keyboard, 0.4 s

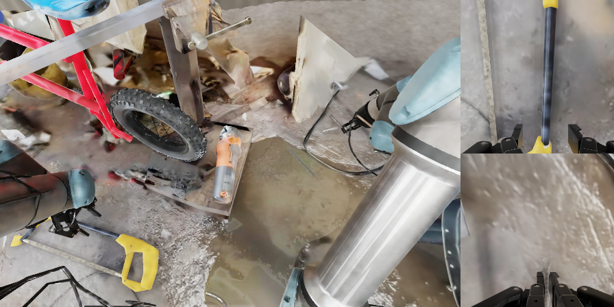R 408 803 556, -15 95 27, -88 -1 -47, 9. L -410 777 211, 27 94 -22, 27 14 95, 56. Camera 850, -1 87 50, 100 1 0

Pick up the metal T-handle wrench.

R> r21 s3 x9 L> x1
